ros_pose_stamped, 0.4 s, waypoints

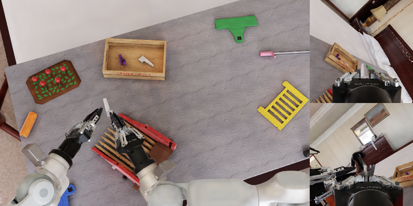R 549 45 295, 95 30 1, 26 -78 -57, 7. L 563 83 315, 69 -65 -30, -25 -61 75, 19. Camera 164 15 1458, 32 -8 -95, -25 -97 0
right_pose: {position: {x: 0.5487, y: 0.0453, z: 0.2952}, orientation: {x: -0.695, y: 0.103, z: -0.639, w: 0.314}}
right_gripper: {position: 0.0073}
left_pose: {position: {x: 0.5626, y: 0.0828, z: 0.3148}, orientation: {x: 0.806, y: 0.059, z: 0.397, w: 0.436}}
left_gripper: {position: 0.0193}

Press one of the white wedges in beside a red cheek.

right_pose: {position: {x: 0.5486, y: 0.0454, z: 0.2952}, orientation: {x: -0.694, y: 0.103, z: -0.640, w: 0.314}}
right_gripper: {position: 0.0000}
left_pose: {position: {x: 0.5563, y: 0.0882, z: 0.3167}, orientation: {x: 0.807, y: 0.057, z: 0.397, w: 0.434}}
left_gripper: {position: 0.0201}
